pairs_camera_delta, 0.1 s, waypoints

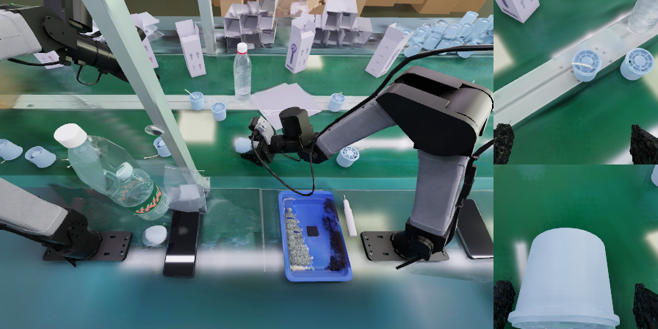R 6 -59 660, -83 2 56, 33 -79 52, 80. L -289 -261 562, 39 -10 92, 82 48 -29, 80. Camera 556, 0 -52 -85

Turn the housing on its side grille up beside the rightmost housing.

R: position x=-9 y=-6 z=-3 rotation rx=+1.8 ry=+0.0 rz=+1.2 grip=-1 | L: position x=+0 y=+0 z=+1 rotation rx=+0.7 ry=+0.2 rz=-0.1
